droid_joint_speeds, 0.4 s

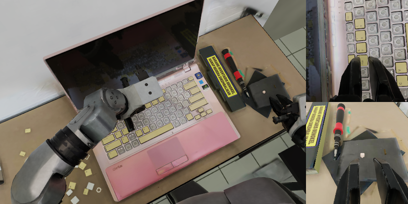R joints 43 -36 -31 0 52 -1 23, 138 -409 44, 88 -22 -41, -24 -97 1, 16. L joints -87 18 -68 14 -33 51 -41, 292 -101 68, 8 -51 -86, -97 15 -17, 9. Camera 70 -1 671, 33 -20 -92, -51 -86 0

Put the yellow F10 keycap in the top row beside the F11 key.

[0.11, 0.04, -0.04, -0.06, 0.02, -0.02, 0.04, 0.80, -0.12, -0.73, -0.02, 1.03, 0.10, -0.25, 0.04, 0.94]
